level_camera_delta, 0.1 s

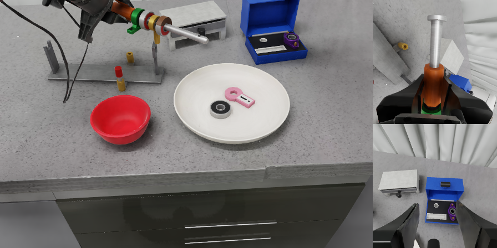R 185 262 646, -19 63 75, 97 -1 26, 55. L -130 333 628, 41 71 58, 40 -71 58, 24. Camera 480, -2 72 69, 100 2 0

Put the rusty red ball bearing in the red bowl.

R455460470501482502501 L498502501500500500476
